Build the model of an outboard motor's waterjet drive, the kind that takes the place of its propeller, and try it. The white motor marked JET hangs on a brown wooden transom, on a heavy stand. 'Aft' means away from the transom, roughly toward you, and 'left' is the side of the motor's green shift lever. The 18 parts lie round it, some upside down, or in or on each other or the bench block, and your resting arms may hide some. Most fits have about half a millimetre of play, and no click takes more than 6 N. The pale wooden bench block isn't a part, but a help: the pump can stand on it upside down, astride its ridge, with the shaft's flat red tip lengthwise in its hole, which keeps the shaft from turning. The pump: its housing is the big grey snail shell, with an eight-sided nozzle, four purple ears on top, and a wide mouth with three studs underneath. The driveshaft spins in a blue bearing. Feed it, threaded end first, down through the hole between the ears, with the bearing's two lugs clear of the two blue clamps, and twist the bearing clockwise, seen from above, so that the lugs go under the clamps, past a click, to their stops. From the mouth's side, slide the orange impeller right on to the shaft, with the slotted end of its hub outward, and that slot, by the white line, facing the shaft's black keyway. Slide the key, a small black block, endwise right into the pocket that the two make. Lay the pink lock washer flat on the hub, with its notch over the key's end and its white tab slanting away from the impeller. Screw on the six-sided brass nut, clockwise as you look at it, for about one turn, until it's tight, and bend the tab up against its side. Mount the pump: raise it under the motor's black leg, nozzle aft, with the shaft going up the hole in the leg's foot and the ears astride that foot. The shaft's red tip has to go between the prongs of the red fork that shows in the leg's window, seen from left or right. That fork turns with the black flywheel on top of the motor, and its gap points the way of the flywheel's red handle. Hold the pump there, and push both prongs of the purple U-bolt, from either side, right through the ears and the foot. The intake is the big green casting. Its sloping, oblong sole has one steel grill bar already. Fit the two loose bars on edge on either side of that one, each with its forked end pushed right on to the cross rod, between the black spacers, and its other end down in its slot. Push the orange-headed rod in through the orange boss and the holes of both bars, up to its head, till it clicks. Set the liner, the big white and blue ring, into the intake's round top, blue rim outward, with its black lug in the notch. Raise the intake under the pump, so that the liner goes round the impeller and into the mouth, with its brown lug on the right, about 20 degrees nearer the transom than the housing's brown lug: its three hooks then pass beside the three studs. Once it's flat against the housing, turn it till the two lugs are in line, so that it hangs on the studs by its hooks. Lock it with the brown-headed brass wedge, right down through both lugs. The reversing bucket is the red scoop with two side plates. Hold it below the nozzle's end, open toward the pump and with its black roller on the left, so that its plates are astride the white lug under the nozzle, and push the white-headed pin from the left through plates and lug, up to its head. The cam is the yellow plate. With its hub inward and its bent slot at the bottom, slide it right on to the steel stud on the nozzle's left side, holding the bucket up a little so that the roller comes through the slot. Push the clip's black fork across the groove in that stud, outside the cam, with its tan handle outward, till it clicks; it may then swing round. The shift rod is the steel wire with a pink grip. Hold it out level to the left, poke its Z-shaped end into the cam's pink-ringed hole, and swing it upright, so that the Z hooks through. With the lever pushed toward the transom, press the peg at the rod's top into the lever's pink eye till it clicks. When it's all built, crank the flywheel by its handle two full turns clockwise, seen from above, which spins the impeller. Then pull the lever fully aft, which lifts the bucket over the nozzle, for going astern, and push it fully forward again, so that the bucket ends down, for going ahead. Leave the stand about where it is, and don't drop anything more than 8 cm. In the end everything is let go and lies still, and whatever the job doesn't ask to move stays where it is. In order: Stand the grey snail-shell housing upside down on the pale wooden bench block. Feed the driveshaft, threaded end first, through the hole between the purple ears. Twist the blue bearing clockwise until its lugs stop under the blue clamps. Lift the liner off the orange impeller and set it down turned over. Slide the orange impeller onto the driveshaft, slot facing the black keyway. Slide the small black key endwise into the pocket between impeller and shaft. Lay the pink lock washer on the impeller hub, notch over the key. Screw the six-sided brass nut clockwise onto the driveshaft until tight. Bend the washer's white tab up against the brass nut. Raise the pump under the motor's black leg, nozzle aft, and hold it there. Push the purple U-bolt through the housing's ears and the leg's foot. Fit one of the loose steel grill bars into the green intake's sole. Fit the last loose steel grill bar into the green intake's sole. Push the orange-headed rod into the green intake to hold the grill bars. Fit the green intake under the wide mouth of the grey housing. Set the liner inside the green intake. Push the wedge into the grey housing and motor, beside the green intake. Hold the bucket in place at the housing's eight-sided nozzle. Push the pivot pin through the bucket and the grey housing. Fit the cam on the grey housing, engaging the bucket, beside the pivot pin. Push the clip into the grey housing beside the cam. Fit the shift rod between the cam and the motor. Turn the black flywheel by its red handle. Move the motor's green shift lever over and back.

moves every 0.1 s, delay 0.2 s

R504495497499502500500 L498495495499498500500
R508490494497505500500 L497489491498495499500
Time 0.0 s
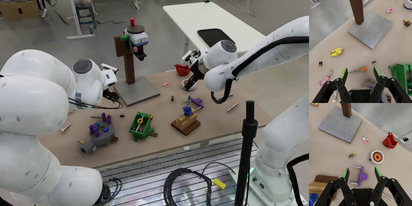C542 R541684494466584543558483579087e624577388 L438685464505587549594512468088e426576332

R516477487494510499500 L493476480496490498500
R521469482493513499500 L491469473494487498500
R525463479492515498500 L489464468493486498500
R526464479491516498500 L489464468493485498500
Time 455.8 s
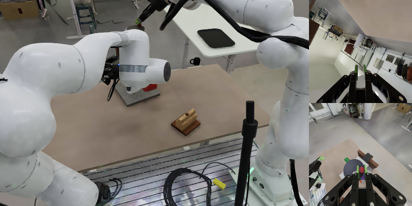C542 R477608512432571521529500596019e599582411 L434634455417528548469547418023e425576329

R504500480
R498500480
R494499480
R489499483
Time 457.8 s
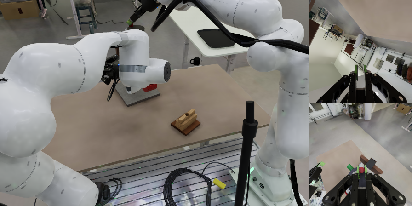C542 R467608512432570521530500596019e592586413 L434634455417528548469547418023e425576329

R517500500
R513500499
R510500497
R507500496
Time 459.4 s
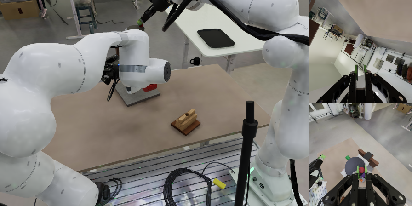C542 R478608511432571521529500596019e601582410 L434634455417528548469547418023e425576329

R501500500500500500515
R501500499500500500508
hold
hold
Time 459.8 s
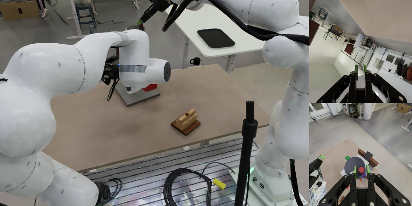C542 R478608511432570521530499596034e601581410 L434634455417528548469547418023e425576329

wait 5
R502497499 L502497502500499497500
R505494498 L503494505499499494500
R511489496 L506488511498498489500
R516486495 L507485515497497485500
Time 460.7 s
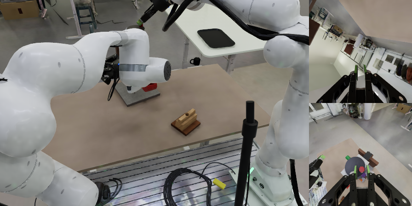C542 R479607511432570521530499595034e602581410 L435634455417530547470548417023e425576329

R522487494499501499500 L509483518496496483505
R525491493498502498500 L510484519495496483505
R529503493497505496500 L509487518496496484505
R532511494496506496500 L509487517497497485500
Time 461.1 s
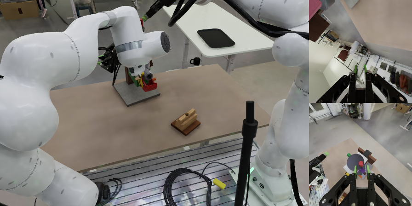C542 R486601509433571522531500595034e608579408 L438627461424549542485549414027e425576332

R526512495497505496500 L506491512497498489500
R526511496496505497500 L506492511497498490500
R528514496496507496500 L506493512497497489500
R532516496496507495500 L506491513498497488500
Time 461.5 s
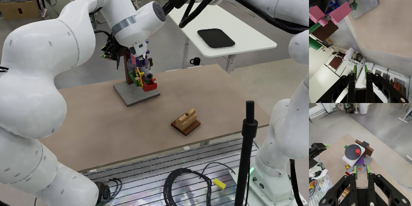C542 R498605507438575523538503592034e617578405 L441623467433565537498547412030e427576337

R531514494496507496500 L506491513497497487500
R531514495495507496500 L508492513497498487500
R527514496496506496500 L506492513497498489500
R520509496498504497500 L506492514497497487507
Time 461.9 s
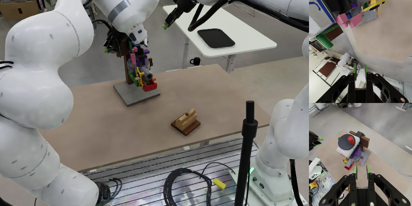C542 R510611506446580524548506588034e625577402 L444620472445577532510544411030e428576342

R515507496498503497500 L509492516497496484507
R509505498499502498500 L509490519496496482506
R504501500 L510493519496496482500
L511494519496497482500
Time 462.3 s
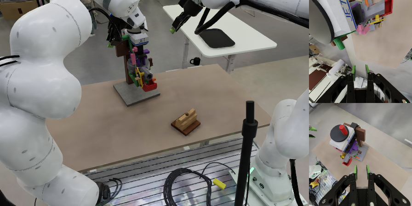C542 R519615505451584524553507584034e629577400 L447616478461588526523537410037e430578350

L509494519496497482500
L509494518496496482500
L510495519496496483500
L510497518496497484500
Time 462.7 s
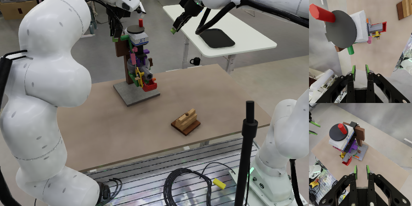C542 R519615504451584524553507584034e630577400 L452615485484597520536524410038e432580359

L508498516497497485500
L505498512498498489500
L503498509499498491500
L504498508498498492500
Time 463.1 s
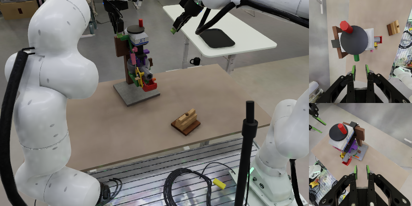C542 R519615505451584524554507584034e630577400 L456614492505599515544511411038e433584369

L503500508498498493500
L502499507499499494500
L502499505500499495500
L501499505499498495500
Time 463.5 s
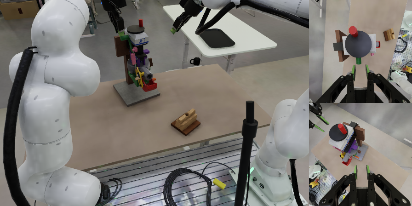C542 R519615505451584524554507584034e630577400 L458614495515598513547504412038e432586374

L502500507499498494500
L502500506499499496500
L498498502
L498497500
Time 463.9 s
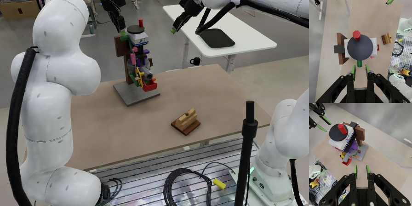C542 R519615505451584524554507584034e630577400 L459614497522597512549499413038e432587376

L499499500
L498500501
hold
L498499501
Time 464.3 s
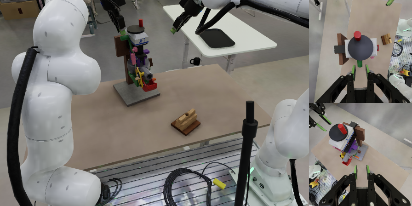C542 R519615505451584524554507584034e630577400 L459614498523597511548499413038e432588377

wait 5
L501503501
L501506501
L503512501501500500493
L504515501501500500493
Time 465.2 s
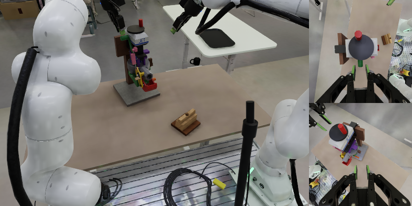C542 R519615505451584524554507584034e630577400 L458614498523597512549499413038e432588377

L504516499501500500491
L504514498
L505507494500500500495
L506501490
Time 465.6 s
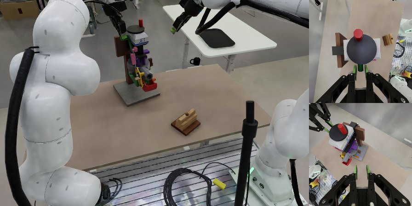C542 R519615505451584524554507584034e630577400 L460620499523596512549499413029e432586375

L506496487
L508497484
L509499482
L509501483
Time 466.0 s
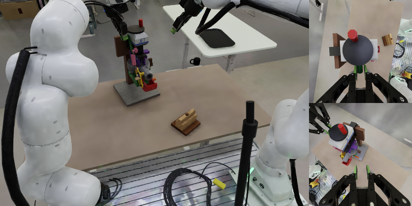C542 R519615505451584524554507584034e630577400 L462620496523596513549500413026e432585371

L509502483
L509503483
L508504483
L507505485
